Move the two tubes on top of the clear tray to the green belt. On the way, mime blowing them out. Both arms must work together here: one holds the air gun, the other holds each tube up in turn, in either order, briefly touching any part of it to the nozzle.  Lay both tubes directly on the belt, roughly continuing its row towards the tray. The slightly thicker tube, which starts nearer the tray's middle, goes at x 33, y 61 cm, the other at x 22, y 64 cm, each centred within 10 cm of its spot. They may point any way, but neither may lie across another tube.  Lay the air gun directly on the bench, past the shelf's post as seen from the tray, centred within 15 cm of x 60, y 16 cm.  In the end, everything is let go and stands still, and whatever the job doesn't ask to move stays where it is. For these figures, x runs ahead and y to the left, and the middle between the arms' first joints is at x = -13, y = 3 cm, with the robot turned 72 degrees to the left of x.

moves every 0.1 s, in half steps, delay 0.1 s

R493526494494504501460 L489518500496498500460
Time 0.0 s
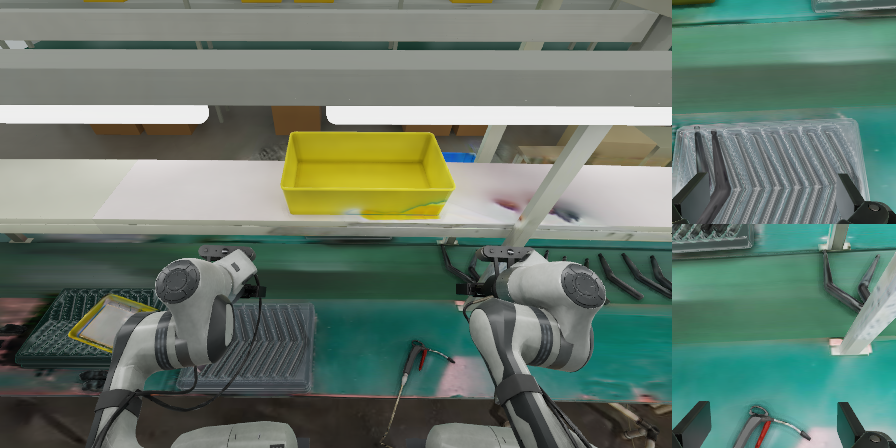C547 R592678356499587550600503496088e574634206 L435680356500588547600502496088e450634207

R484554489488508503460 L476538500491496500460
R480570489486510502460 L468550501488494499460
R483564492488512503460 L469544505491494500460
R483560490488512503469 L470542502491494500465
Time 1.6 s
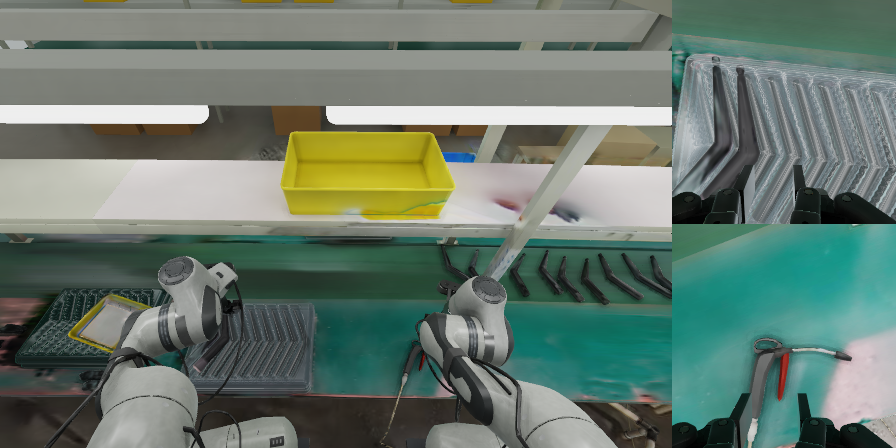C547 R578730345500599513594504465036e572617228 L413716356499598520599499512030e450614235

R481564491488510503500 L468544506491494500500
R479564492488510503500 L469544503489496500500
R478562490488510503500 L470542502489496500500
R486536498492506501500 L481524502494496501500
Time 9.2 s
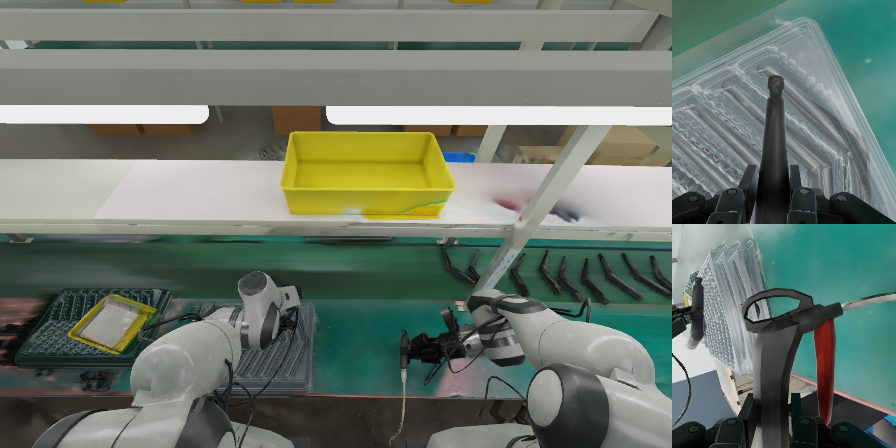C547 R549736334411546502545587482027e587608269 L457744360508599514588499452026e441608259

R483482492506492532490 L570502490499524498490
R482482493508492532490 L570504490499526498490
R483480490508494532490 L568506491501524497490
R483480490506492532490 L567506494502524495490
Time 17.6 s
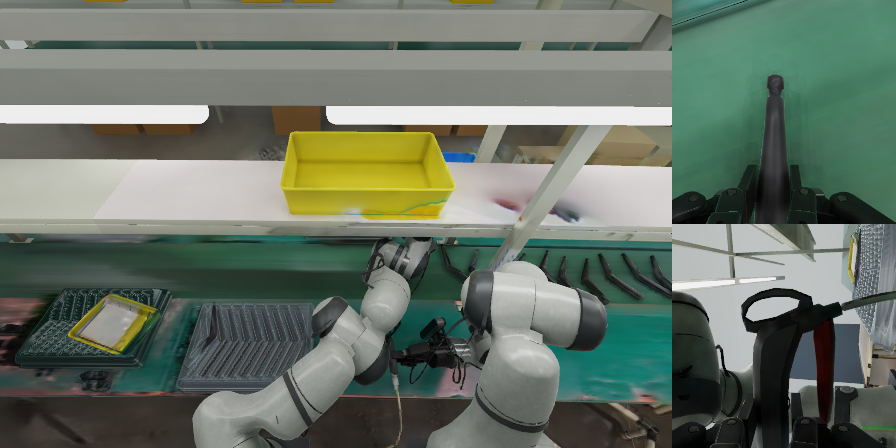C547 R538723328402482489482598499027e585623315 L577770438510596527594500466026e506679323

L502516510
L500514511500498500490
L501512508
L502508505
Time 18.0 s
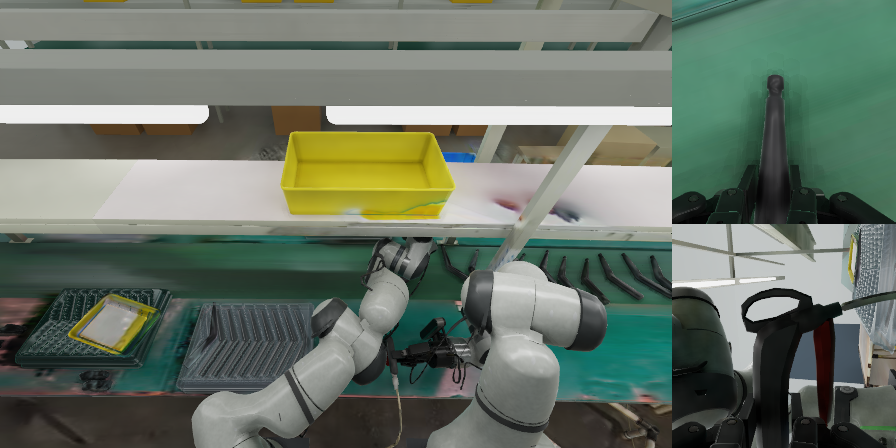C547 R538723328402482489482598499027e585623315 L578773439510596527594500466026e505683325

L500506504
L496502506
L495500504
L497500503
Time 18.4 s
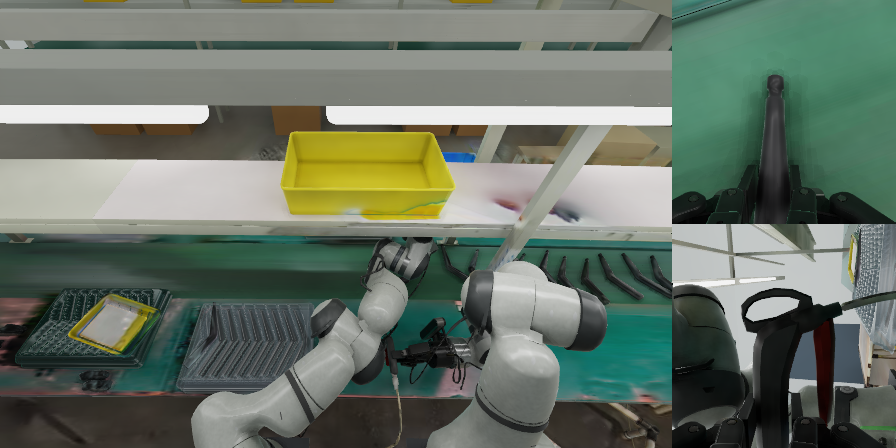C547 R538723328402482489482598499027e585623315 L578773439510596527594500466026e505685325

hold
L497500503
L497500503
L497500503
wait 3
L498498501500498500517
L498494501500498500517
L499474498512500497517
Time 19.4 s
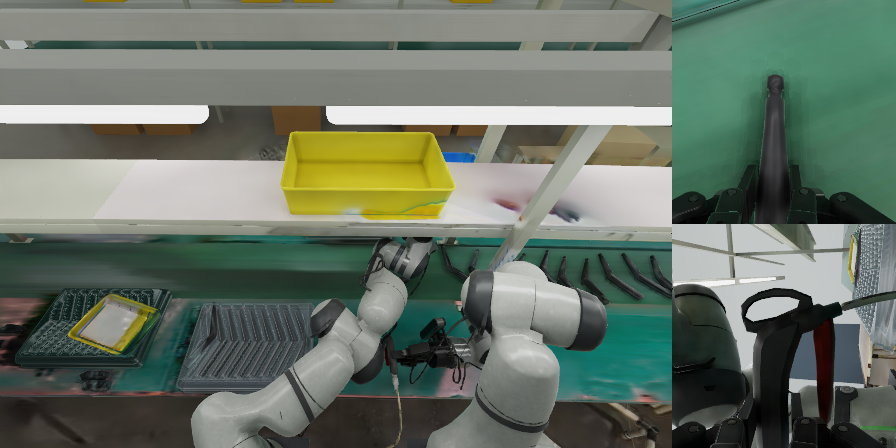C547 R538723328402482489482598499027e585623315 L578773439510596527594500467033e505683324

L496470495515500495509
L491454484524500494500
L468466473516502493500
L447472469511502491500
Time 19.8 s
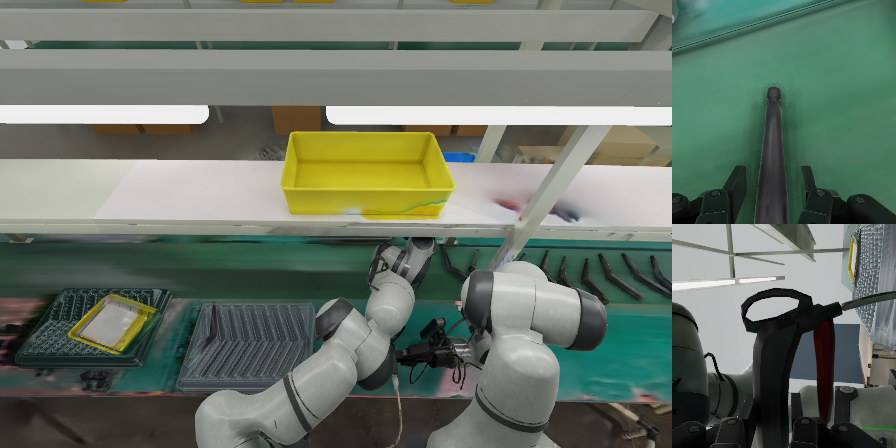C547 R538723328402482489482598499027e585623315 L578764438515590540594500466042e508670318

L430492461501504493500
L436496465499504494500
L438500460495504494500
L437498462495506494500
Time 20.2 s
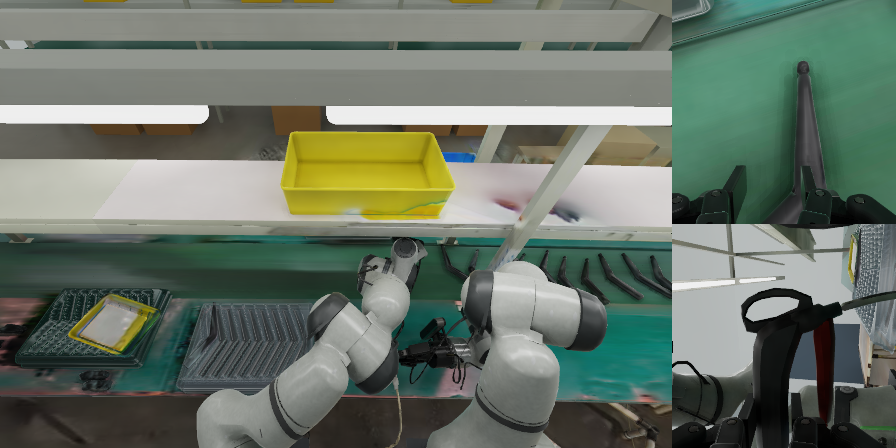C547 R538723328402482489482598499027e585623315 L564763431519590539593495464042e504654313

L437496462495506494500
L437498462498504495500
L436500461498504495500
L438500460498504495500
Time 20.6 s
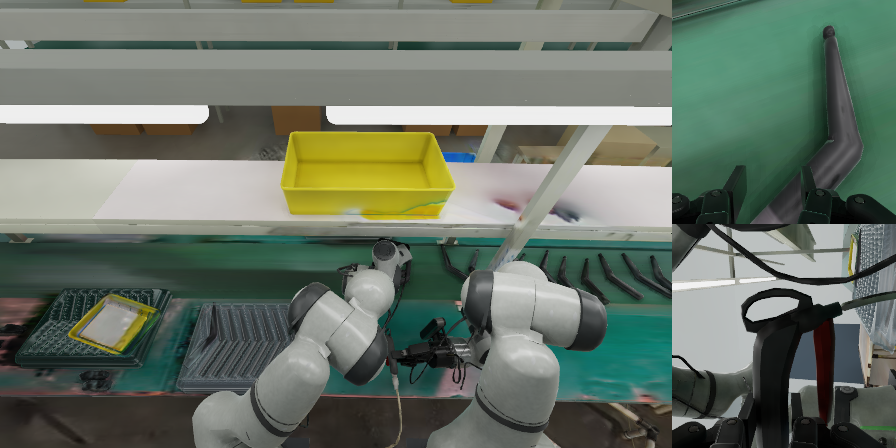C547 R538723328402482489482598499027e585623315 L552763423524590536592491461042e496643314

L437498462496504495500
L435498463496504495500
L438498460497504493500
L436498461497504493500
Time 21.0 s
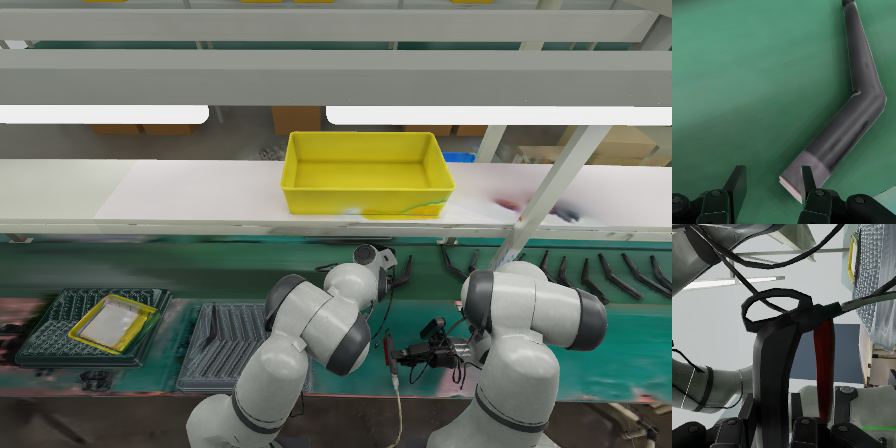C547 R538723328402482489482598499027e585623315 L540762416529590532590486459042e486634314

L436500461498506495500
L439500462496506495500
L438498460496504495500
L436496461496504495500
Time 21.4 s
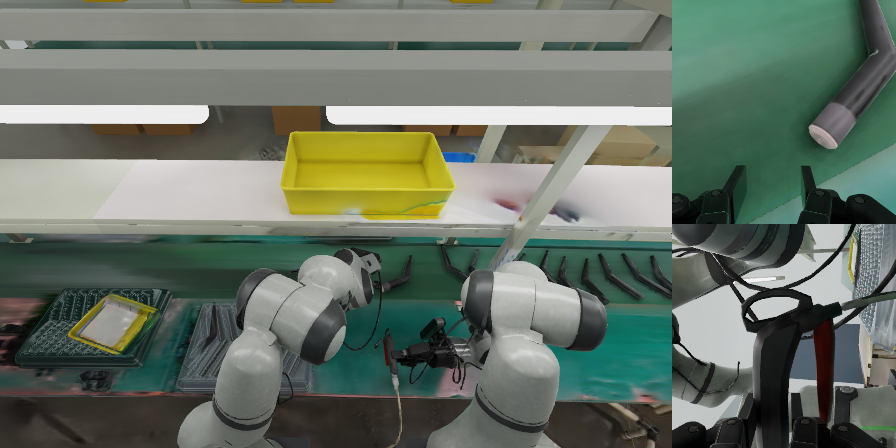C547 R538723328402482489482598499027e585623315 L528762409533590528588481456042e474628315

L438492460497502497500
L437492458495502498500
L441490456493502499500
L439486457493502499500
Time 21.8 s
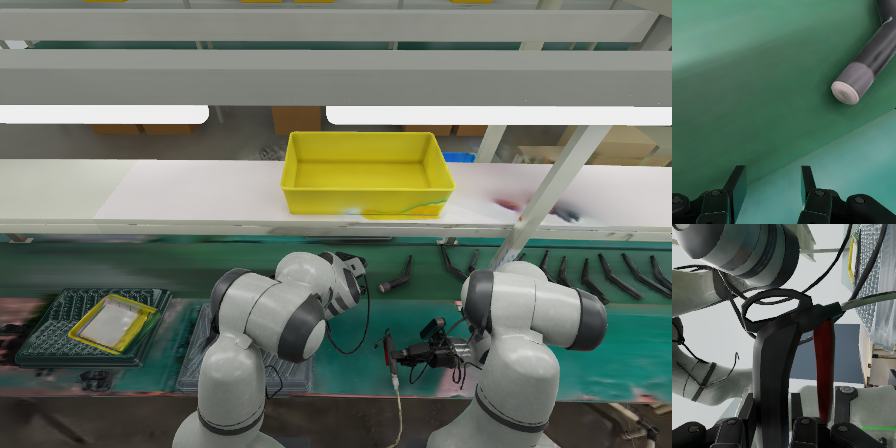C547 R538723328402482489482598499027e585623315 L516760402535590524587478456042e466622311

L440482459492500501500
L441480456492500501500
L441480456491498504500
L439478457491498504500
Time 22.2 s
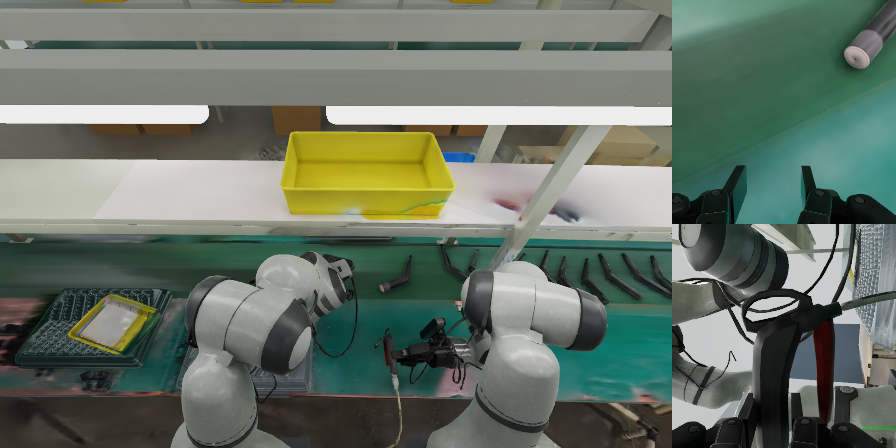C547 R538723328402482489482598499027e585623315 L504756395535592520587476457042e460617304

L441478456491498504500
L444476457491498504500
L439480457491498504500
L440480459491498504500
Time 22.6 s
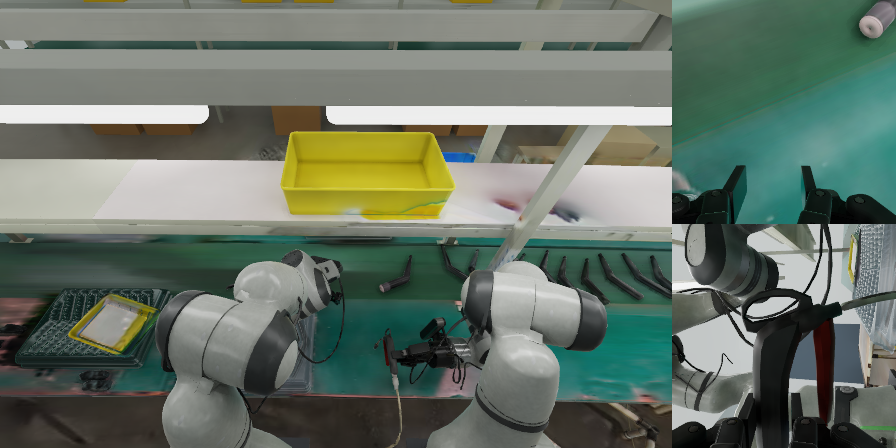C547 R538723328402482489482598499027e585623315 L493751387532594515588476459042e456612294

L437482462492494506500
L436482465492492506500
L435486468494492505500
L434488470495492504500
